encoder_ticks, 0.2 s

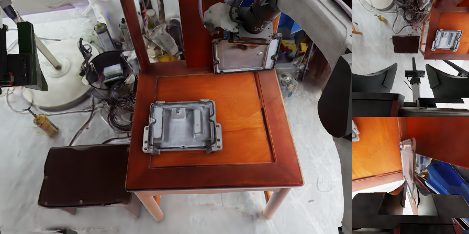R joints 16 132 127 -63 -10 -74, 513 -137 134, 32 27 -91, 94 -2 33, 23. L joints 11 86 110 -86 5 9, 279 325 311, 47 0 -88, 0 -100 0, 87. Camera -21 -5 691, 49 10 -86, 0 -99 -11
2229,3545,3498,1336,1934,1211,23,2168,3027,3294,1068,2105,2156,87

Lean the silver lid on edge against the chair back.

2233,3547,3500,1321,1920,1233,22,2168,3027,3294,1068,2105,2156,87
